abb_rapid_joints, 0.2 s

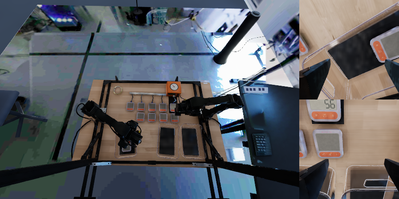R joints 3 75 59 -76 0 93, -10 -263 123, 0 -1 -100, -1 -100 1, 79. L joints -30 106 91 -76 0 -6, -171 167 130, 1 2 -100, -91 41 0, 78. Camera -275 24 1013, 41 0 -91, 1 -100 1
T_ROB_R: MoveAbsJ [2.9,74.6,58.9,-75.6,-0.1,93.1], vmax, fine, tool0;
T_ROB_R: g_MoveTo 79.5;
T_ROB_L: MoveAbsJ [-29.6,106.3,91.1,-76.2,0.1,-6.1], vmax, fine, tool0;
T_ROB_L: g_MoveTo 78.2;

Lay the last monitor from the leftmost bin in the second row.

T_ROB_R: g_MoveTo 79.8;
T_ROB_L: MoveAbsJ [-37.1,108.2,93.8,-76.6,-0.2,14.9], vmax, fine, tool0;
T_ROB_L: g_MoveTo 79.8;
